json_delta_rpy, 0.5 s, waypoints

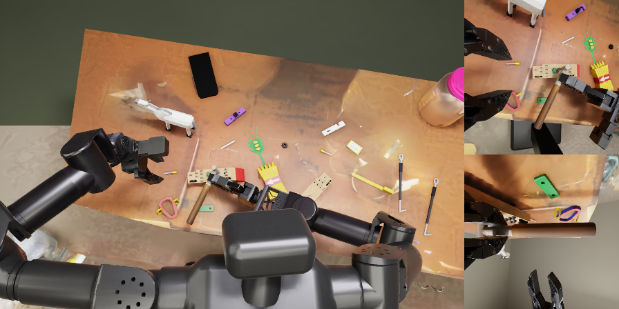R 349 108 79, 45 87 -19, 8 18 98, 19. L 352 270 180, 2 -34 -94, -100 -3 -1, 54. Camera 13 58 1315, 32 -1 -95, -1 -100 1

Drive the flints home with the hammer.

{"right": {"position": {"x": -1.4, "y": -1.1, "z": -14.2}, "rotation": {"roll": -0.6, "pitch": 0.5, "yaw": 0.2}, "grip": 0.00}, "left": {"position": {"x": 0.0, "y": -0.1, "z": 0.1}, "rotation": {"roll": 0.0, "pitch": 0.0, "yaw": -0.1}, "grip": 0.53}}
